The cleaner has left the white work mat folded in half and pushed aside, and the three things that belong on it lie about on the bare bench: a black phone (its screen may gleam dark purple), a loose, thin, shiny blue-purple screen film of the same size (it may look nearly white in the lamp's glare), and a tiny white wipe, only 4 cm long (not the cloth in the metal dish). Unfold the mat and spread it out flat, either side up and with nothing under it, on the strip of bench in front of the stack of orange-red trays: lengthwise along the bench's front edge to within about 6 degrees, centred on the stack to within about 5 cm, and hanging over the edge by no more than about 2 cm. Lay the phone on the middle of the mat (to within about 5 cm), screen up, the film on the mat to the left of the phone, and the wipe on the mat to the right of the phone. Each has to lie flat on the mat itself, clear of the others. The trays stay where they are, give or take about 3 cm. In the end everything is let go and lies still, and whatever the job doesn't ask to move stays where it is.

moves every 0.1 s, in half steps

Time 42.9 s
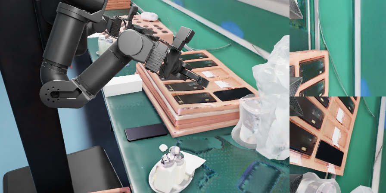C531 R549617474564559550561501420108e434603430 L520620608593530522523499403108e381607569

R493504496500502506500 L488502495498500507494
R488506493501502512500 L476504488496500514494
R478506488502504520495 L456504480494498523480e484492524
R471510479500506527495 L440506474492498529483e490494524
R462514476504504526492 L425506466491498538469
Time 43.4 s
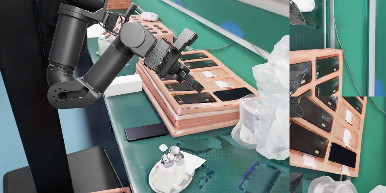C531 R544621471555568548557512419105e440603429 L512622604586546521524498403093e379606572

R479502485501504518494 L454500480494498523477
R468512478498510528500e547420371 L456492480494498521485e537514499
R448522480496512543495e563392339 L426514470491498538477e541510527
R421524459494516558500e564364320 L414504469490496543481
R423502458496516551500e553366334 L433508484494498535485
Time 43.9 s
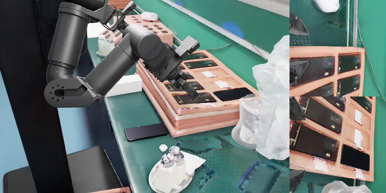C531 R539629471545575549555520419097e443597418 L498626595571568518527496404055e386607577

R396502452487522556500e544336326 L405518474491498547485e499462638
R375510443477526563500e544318333 L380524467486498558489e473426683
R348528445464530569500e546318353 L354546458482496572490e456376726
R327550443452534571500e553330378 L330572455479494585495e466342736
R311572446444532573500e560354407 L323592459483494591500e491338703
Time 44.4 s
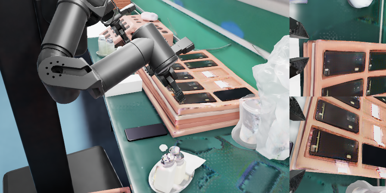C531 R527631469536585539545521413096e446579399 L483629586550586509529493405041e382594605

R302588450439526570500e567384436 L344588465488496579500e518370639
R319586458445518560500e570418462 L395564471493500552500
R351570477459506544500e568450482 L426548470492500538500
R410544493478500523500 L448536478493500527500
R448526501487500512500 L463524488495500518500
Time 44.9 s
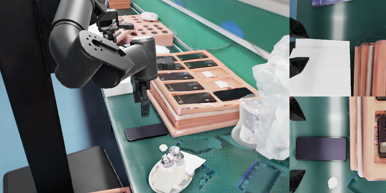C531 R494647462502600502526501404096e461562390 L455646577503600500533500406041e388575626

R477512501493500506500e529484498 L482512495498498509500
R492504502e520482496 L494504500e507490508
hold
hold
hold
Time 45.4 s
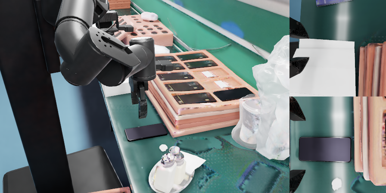C531 R492648462500600500527500404096e465561391 L453647577500600500534500406041e389574627

hold
R502516499 L506514500
R508532500 L511528501
R522564498500502500500 L518558497e523520493
R533588499500504500500e537524518 L526580496498498501500e530528489
R526582496e525532520 L520574498
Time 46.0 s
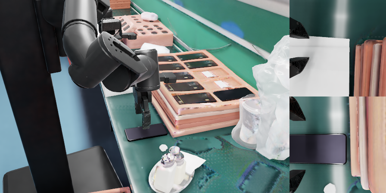C531 R496662462500600500525500403096e468564393 L458659577501600500535500406041e393578625

R518564499 L512558499
R507548504 L505544496
R503538503 L501536498e513504500
R501520502 L498520499e510496505
R500506500 L497506503
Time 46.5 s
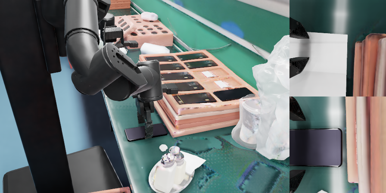C531 R497671462500600500525500403096e469570396 L459667577500600500535499406041e395581623

hold
hold
hold
R500500500500500500462 L500502500501500502460
R500500500500500500462 L500502500500500500460
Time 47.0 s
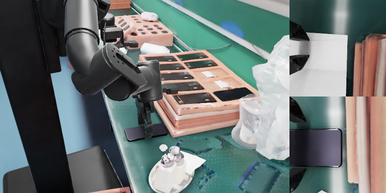C531 R497671462500600500525500403083e469570396 L459667577500600500535500406023e395581623

R500500500500500500468 L500502500500500500470
R500500500 L500500500
L500500500500500500506
L500500500500500500505
R500500500500500500514
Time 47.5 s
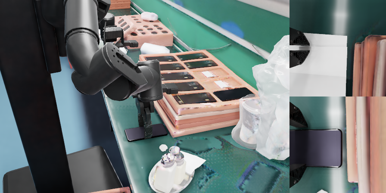C531 R497671462500600500525500403075e469570396 L459667577500600500535500406012e395581624

hold
R500500500500500500496
R500500500500500500491
R500500500500500500491
hold
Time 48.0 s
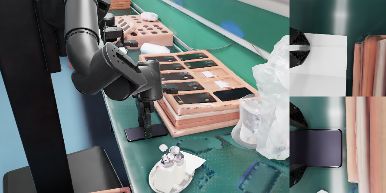C531 R497671462500600500525500403075e469570396 L459667577500600500535500406013e395581624

hold
hold
L500500500500500500488
L500500500500500500488
L500500500500500500492
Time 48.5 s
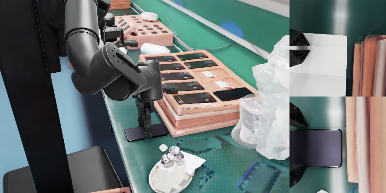C531 R497671462500600500525500403075e469570396 L459667577500600500535500406009e395581624

L500500500500500500492
L500500500500500500492
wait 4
R500500500500500500513
R500500500500500500513
R500500500500500500510
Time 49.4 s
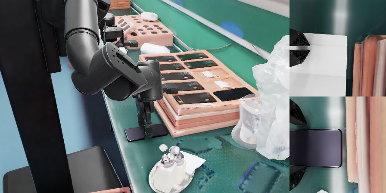C531 R498671462500600500525500403085e469570396 L459667577500600500535500406009e395581624

hold
hold
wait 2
R501500496
R503502491
R504504493
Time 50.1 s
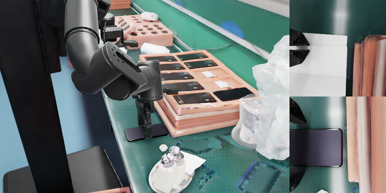C531 R498671461500600500525500403087e469570395 L459667577500600500535500406009e395581624

R503508495
R501506498500500500470
R498502499500500500470
R500500500500500500476
R496500499500500500484
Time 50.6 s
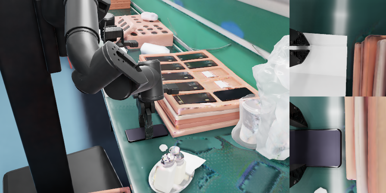C531 R498671461501600500526500403075e469569395 L459667577500600500535500406009e395581624

R496500499500500500484
R496500499501500502484
hold
hold
hold
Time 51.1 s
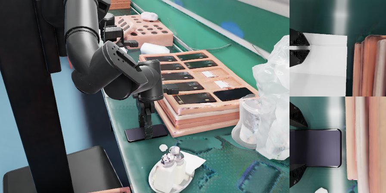C531 R498671461500600500525500403075e469569395 L459667577500600500535500406009e395581624

hold
R498488499 L502484491
R495474497 L503468482
R500446485 L509436460
R501428475 L516412449
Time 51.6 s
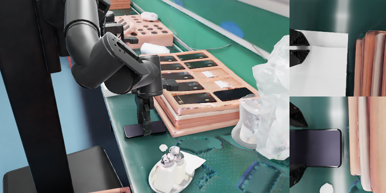C531 R497664460499600501525501403075e469563393 L459658573499600501535501406009e399581624

R510428449499496496490 L523408429e579464535
R514434429498492499490 L527418421
R517444411498490499490 L530430405501508498492
R528450410499492496490 L535436385504512499492
R526466432 L537452372504512499492e719446456
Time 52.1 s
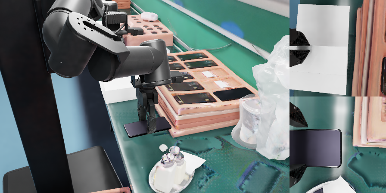C531 R500650443500600500533501406075e458553387 L466641547499600498534499406009e430572626

R520476456499500498490 L541466371504512499492
R509488481 L541490371494510495492
R508496491 L542506369484508494492e590506417
L538524370477506494492e565512424
L540534373477506492492
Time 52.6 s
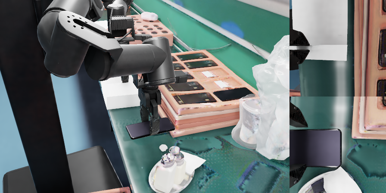C531 R501648439500600501533501406075e456552387 L477641513504599486526486405009e460571606

L538544376477506494492
L534548377477506494492
L533546392477502494492
L527544407480500496492
L525544415480500496492
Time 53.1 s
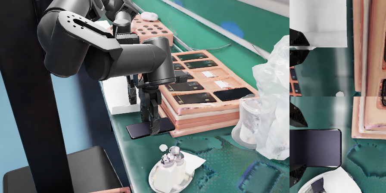C531 R502648439500600501533501406075e456552387 L486651485509593465522464409009e464580590

L522544414478500496492e479552450
L521546417480500497492e472556448
L519546411479498498492
L518534428482500497492
L511526453489500499492
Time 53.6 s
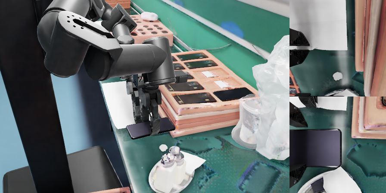C531 R502648439500600501533501406075e456552387 L492660465512586450520448417009e460589578

L506514477e484518482
L500506492e486516494
hold
hold
hold
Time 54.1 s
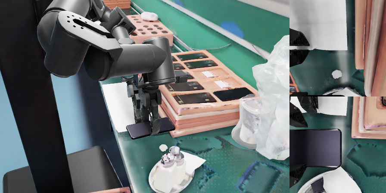C531 R502648439500600501533501406075e456552387 L492662463513585449520447417009e459591576

hold
hold
L498502501498500501522
L498502501498500501522
L499502502500500500519
L502500501500500500508
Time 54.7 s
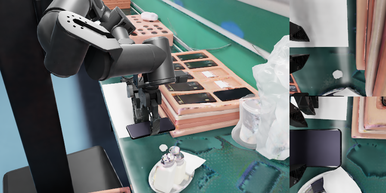C531 R502648439500600501533501406075e456552387 L492662463512585448520447418028e458591576

hold
hold
hold
hold
L498486513
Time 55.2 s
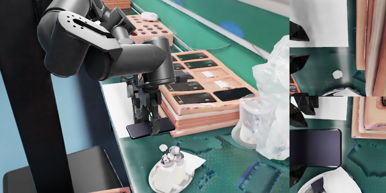C531 R502648439500600501533501406075e456552387 L491662463512585448520447418030e458591578

L495474525
L485460561506498500500
L475454593511498501500e469500578
L469464620516498504500e457498588
L463478630521496506500
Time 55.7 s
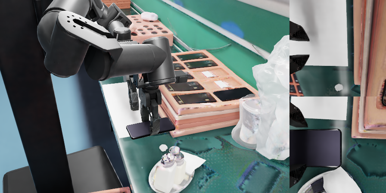C531 R502648439500600501533501406075e457552387 L486654485511590458522457413030e452590593

R493502519 L461486637525496507500
R487506535 L464486638525498507500
R470516580501500502490 L466486639525498507500
R460522612 L466486639527496507500e457466573
R448524634 L466490639526496505500e454462570
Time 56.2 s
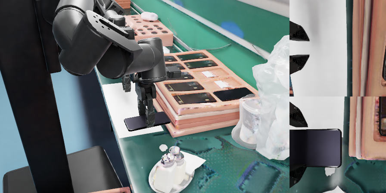C531 R498651456501600500530500405075e469550390 L476652521505598481527480406030e443582613

R462516584501498502490 L480494579513498502500
R475508543496498501490 L479496583516498504500
R471514559e695394617 L483498555512500505500
R457522594496494501490 L481500585509496503508e469450549
R429534634500494506490 L473502614507496502508e437432569
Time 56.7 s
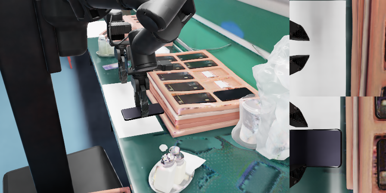C531 R493654477503600500527499404075e509537414 L471651542502600491529491405034e434573624

R423536648500496506490 L470506651509492502515
R429532646500498506490 L468508645504492501511
R439530637 L470510645504492501517
R451530629 L472510646507492502512
R464534590502500501490e495568587 L473512648507490502517
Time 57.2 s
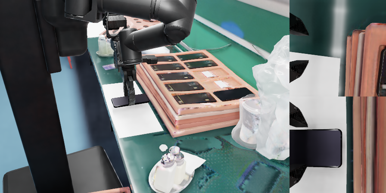C531 R480662509500600500528500404075e523555452 L464654578502600495535495406055e410556637

R476536559e487554554 L473512648504490501512
R485542521 L472512650505490503517
R493540511 L474510652507490502512
R498526501500500500518 L478510642506490500516
R497510497500500500518 L479510632506490500511
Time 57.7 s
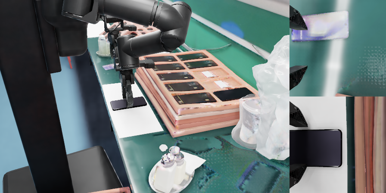C531 R478670515500600500527500404076e522563459 L457657610500600498541498409075e395547638

R498502499500500500515 L484506594504494501510
R497502497498498501507 L492504563502496501506
R497502497 L498502528
L500500513
hold
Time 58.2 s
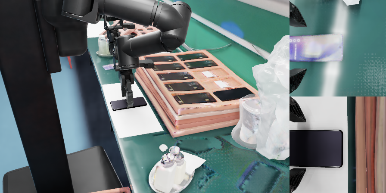C531 R478670515500600500528500404092e522562458 L455658624500600500544500410085e393545638

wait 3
R499482498
R501462498
R510438476502490499500
R520424454502478499500
R536446410500452500492
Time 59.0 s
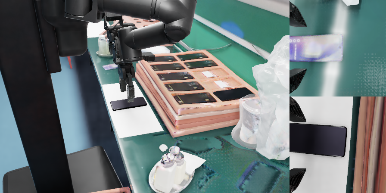C531 R479658507499600500541500409091e523552450 L455658624500600500544500410085e393545638

R547470386502434499492
R556484366499430496488
R556486365499430496492
R556486365499430498490e451424391
R556486365498432499493e434438384
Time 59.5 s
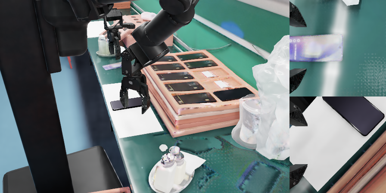C531 R490655475499600501589501455077e517528426 L455658624500600500544500410085e393545638

R558488372499434496489
R556490379499432498492
R555498396499444498490
R561506409499456498493
R564522420499464498490 L500512500
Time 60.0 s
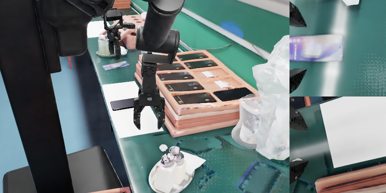C531 R504655449500600501600500506063e503518409 L455658624500600500544500410085e393546638

R573532424498466499493 L502526499
R550542443498478501494 L497544497500498500500
R527546463498490501500e500538485 L494554495
R502544487e493552477 L493550496499496502500
R500540500 L495542497
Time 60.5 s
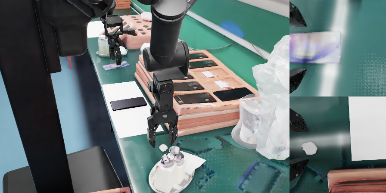C531 R514665439501600500598499520057e503521408 L455667624501600500545500411085e396548638

R497524505 L496524499
R497508503 L495510497
L498504499
L498504499
L498504499
L498504499
hold
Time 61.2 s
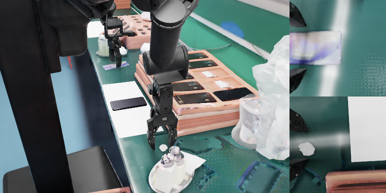C531 R514667439500600500598500520056e503524407 L455670624500600500546500411085e397550638

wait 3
L500506500
L500510500
L500510500
L500508500
L500508500
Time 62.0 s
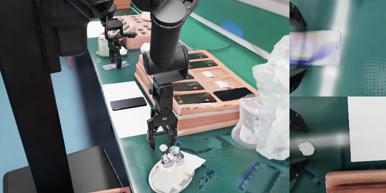C531 R514667439500600500598500520056e503524407 L455672624500600500546500411085e398550638

L498508499
L499506498
L500500500
hold
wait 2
R500506500500500500492 L500496500500498500490
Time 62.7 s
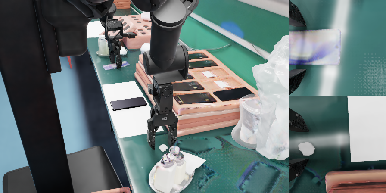C531 R514667440500600501598499520056e503524407 L455672624500600500546500411086e398551638

R501512502500500500492 L498492501502498499490
R499510498498500501461 L500492500500498500472
R499504496498500501465 L499494498500500500476
R499500498500500500474 L500498500500500500482
R499500496500502500491 L496502499500500500490
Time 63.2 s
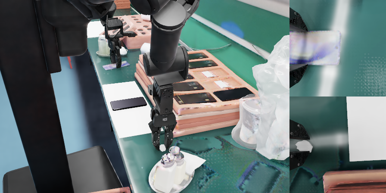C531 R514668440500600501598499520025e503525407 L455670624500600500547500412069e398550638

R499502496498502501492 L495502497500500500490
R499502496498500501492 L496502499500500500490
L496502499
L496502499
L495502497
L495502497
R496486499 L494484495
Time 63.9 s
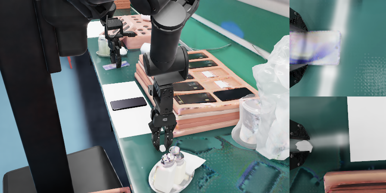C531 R514668440500600500598500520025e503525407 L455670624501600500547500412069e398550638

R493472498 L493466492
R482454503 L497442468500504500490
R476444509500502500490 L501428446499506498490
R459452531500506500490 L503444399498516499490
R450464548499510498490 L506466371499522498490
